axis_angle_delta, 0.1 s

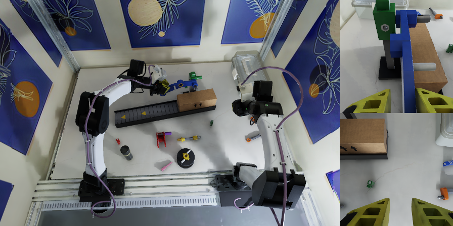R 286 -318 208, 62 9 -78, 16 -99 1, 20. L 452 -5 162, 15 -88 -44, -99 -17 0, 22. Camera -196 -23 941, 53 1 -85, -3 -100 -3

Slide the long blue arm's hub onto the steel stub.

right position: 0.6 3.2 -1.0; rotation: -0.24 0.20 0.95 11.0; gripper: 1.9
left position: -1.3 3.6 2.5; rotation: 0.94 -0.27 -0.19 0.8; gripper: 2.1
